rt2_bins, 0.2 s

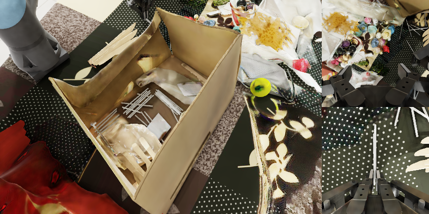R 140 116 31, 0 0 -100, -15 -99 0, 4. L 330 254 330, 2 -2 -100, -66 -75 0, 85. Camera 638 -353 615, -30 34 -89, 75 66 0

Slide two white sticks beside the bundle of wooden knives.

0 128 128 128 128 128 128 253 128 128 128 128 128 128 0
